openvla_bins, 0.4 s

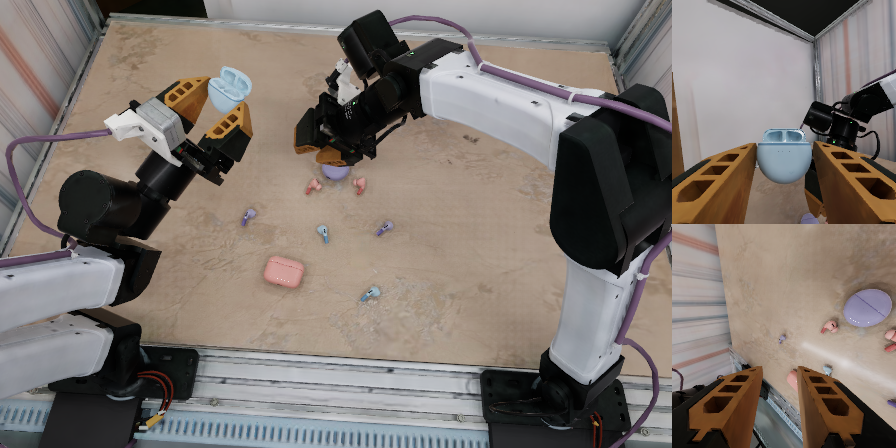R -37 -110 721, -66 32 68, 75 29 59, 33. L -136 -151 566, 59 -80 1, 78 58 -24, 49. Camera 716, 2 -48 -87

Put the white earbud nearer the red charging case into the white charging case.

133 157 146 126 168 89 90 127 128 127 127 129 126 124
